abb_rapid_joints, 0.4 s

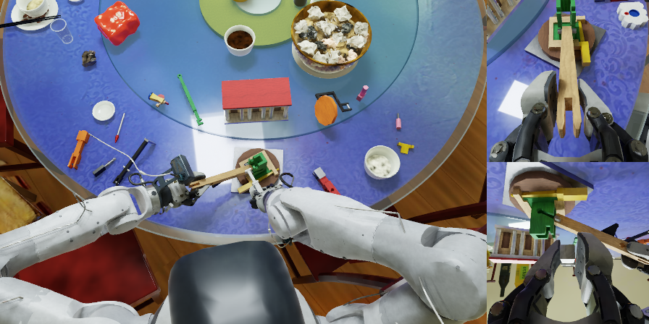R joints -111 72 127 -132 -107 -24 -15, 349 -56 155, 42 26 -87, -50 87 2, 15. L joints -20 -21 47 -126 13 -7 4, 381 95 132, 42 -81 -42, -88 -47 1, 20. Camera 58 -22 1139, 36 1 -93, 1 -100 -1
T_ROB_R: MoveAbsJ [-111.4,72.2,126.9,-132.2,-106.5,-23.6,-14.6], vmax, fine, tool0;
T_ROB_R: g_MoveTo 14.5;
T_ROB_L: MoveAbsJ [-20.2,-20.7,46.7,-126.3,13.1,-6.6,3.9], vmax, fine, tool0;
T_ROB_L: g_MoveTo 19.6;

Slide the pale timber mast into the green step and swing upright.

T_ROB_R: g_MoveTo 0.0;
T_ROB_L: MoveAbsJ [-19.0,-23.4,46.0,-125.2,12.3,-5.2,5.0], vmax, fine, tool0;
T_ROB_L: g_MoveTo 0.0;
